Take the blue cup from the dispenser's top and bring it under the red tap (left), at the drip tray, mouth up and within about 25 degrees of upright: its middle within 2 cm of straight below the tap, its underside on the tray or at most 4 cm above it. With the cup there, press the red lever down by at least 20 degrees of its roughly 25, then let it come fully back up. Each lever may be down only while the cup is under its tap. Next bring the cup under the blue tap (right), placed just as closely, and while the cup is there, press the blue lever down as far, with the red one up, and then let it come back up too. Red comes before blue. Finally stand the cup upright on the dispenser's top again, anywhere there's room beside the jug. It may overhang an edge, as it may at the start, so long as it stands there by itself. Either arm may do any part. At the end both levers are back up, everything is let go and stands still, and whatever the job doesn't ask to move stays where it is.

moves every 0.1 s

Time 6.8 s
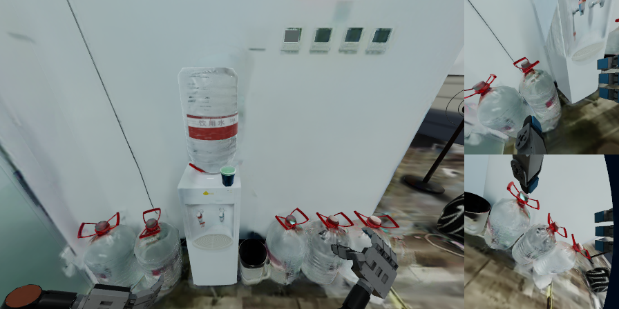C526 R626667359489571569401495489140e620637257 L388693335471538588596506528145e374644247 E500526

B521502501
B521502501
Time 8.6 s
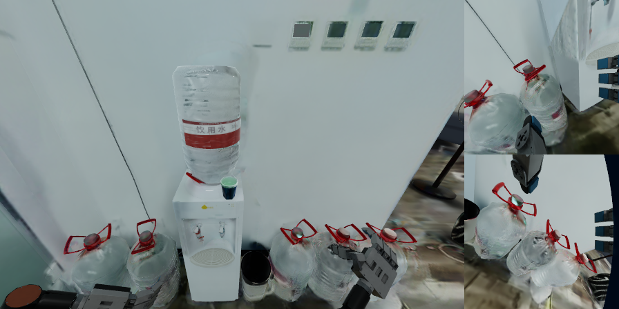C526 R626667359489571569401495489140e620637257 L388693335471538588596506528145e374644247 E500526

B520502501
B521502501
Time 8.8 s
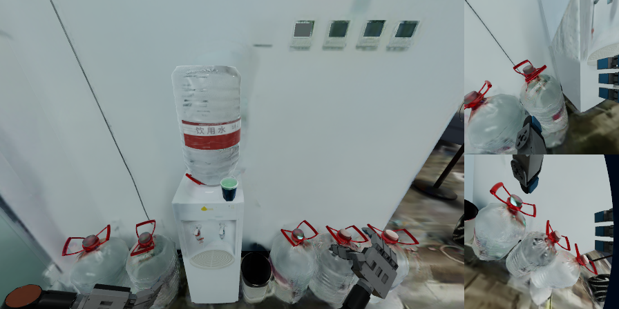C526 R626667359489571569401495489140e620637257 L388693335471538588596506528145e374644247 E500526

B521502501
B521502501
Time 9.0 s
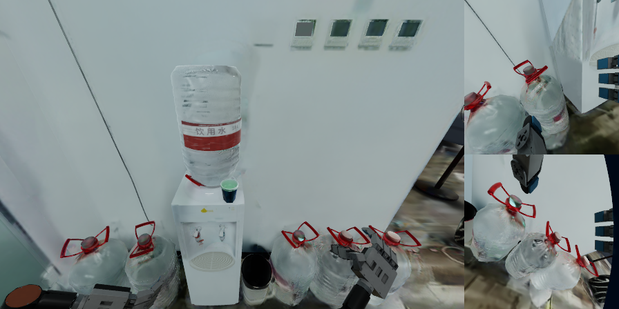C526 R626667359489571569401495489140e620637257 L388693335471538588596506528145e374644247 E500526

B521502501
B521502501
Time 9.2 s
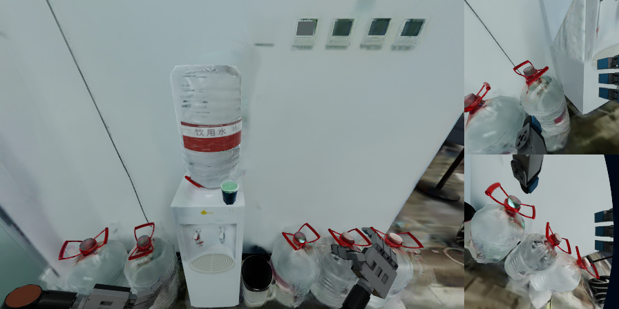C526 R626667359489571569401495489140e620637257 L388693335471538588596506528145e374644247 E500526

B521502501
B521502501
